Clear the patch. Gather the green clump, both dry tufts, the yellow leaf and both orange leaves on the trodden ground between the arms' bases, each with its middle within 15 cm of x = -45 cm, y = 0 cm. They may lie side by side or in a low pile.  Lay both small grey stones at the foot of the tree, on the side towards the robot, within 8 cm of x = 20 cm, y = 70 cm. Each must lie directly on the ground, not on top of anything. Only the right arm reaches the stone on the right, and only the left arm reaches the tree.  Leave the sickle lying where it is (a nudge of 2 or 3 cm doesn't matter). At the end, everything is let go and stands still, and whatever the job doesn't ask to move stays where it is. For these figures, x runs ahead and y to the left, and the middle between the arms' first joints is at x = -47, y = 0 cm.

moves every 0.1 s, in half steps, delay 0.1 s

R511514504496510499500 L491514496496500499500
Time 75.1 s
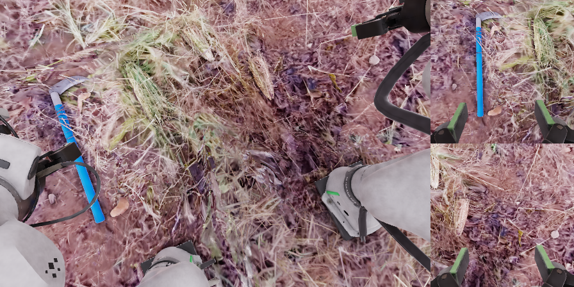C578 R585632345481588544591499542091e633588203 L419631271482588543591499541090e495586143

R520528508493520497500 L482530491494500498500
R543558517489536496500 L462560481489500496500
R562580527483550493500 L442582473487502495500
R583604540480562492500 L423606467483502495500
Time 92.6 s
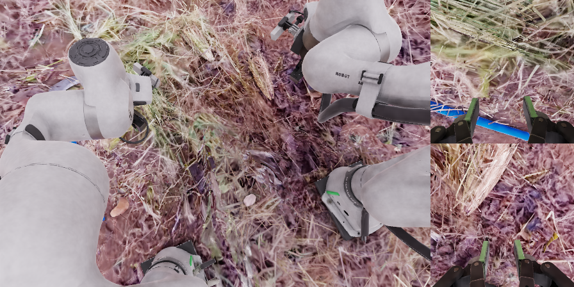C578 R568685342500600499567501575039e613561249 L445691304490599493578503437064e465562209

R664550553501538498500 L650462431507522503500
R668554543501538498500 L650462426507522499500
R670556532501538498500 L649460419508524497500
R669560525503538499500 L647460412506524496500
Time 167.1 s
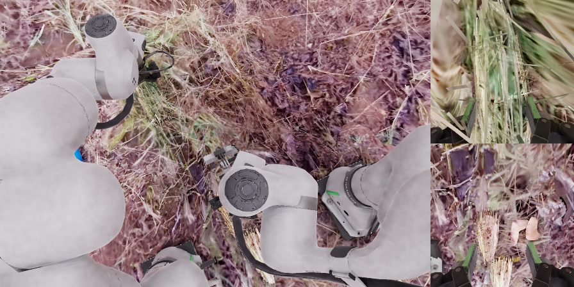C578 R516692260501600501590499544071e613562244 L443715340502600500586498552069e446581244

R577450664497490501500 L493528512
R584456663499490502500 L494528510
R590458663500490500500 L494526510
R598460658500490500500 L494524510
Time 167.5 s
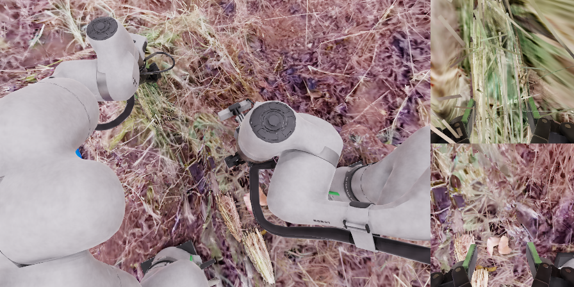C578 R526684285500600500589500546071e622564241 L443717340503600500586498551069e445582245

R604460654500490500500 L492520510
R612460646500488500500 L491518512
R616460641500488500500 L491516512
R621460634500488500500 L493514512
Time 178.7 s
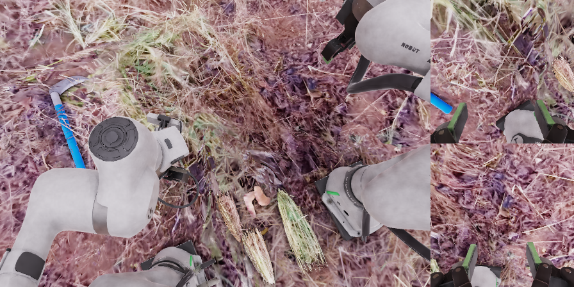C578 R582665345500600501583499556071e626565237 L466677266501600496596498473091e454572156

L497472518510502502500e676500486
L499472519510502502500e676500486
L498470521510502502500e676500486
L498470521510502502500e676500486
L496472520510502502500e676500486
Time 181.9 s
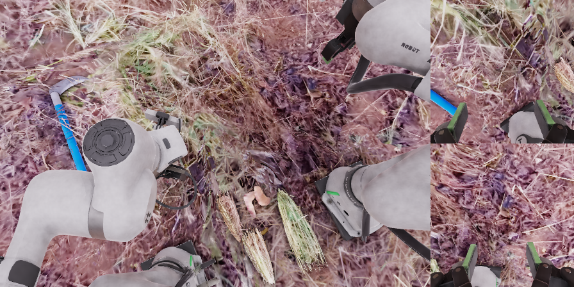C578 R582665345500600501583499556071e626565237 L466673268500600500596500471091e454574153

done
